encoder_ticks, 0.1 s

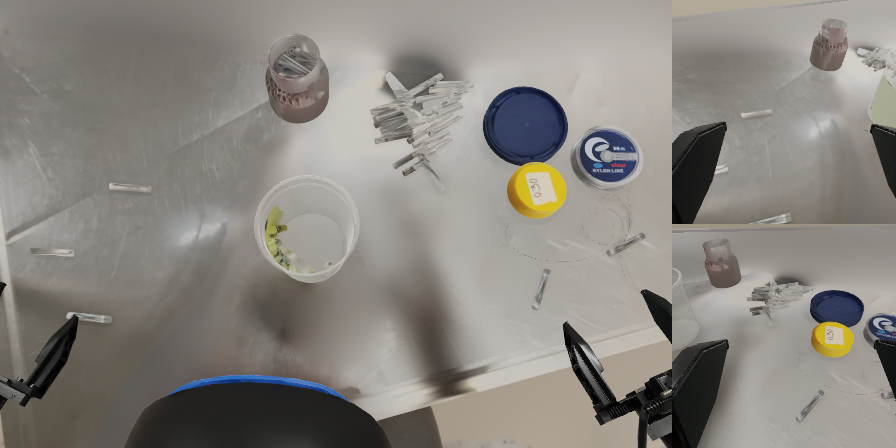R joints 13 -16 -71 -39 24 48 80, 163 -277 176, 88 37 -28, 37 -93 -6, 82. L joints 10 18 76 -40 -16 51 -84, 164 273 159, 89 -38 -25, -37 -93 8, 82. Camera 106 -21 700, 26 0 -96, 2 -100 0
2200,1865,1235,1607,2322,2598,2954,82,2157,2250,2917,1598,1865,2624,1096,82

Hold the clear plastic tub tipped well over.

2200,1865,1235,1607,2322,2598,2954,82,2154,2256,2900,1587,1868,2636,1100,75
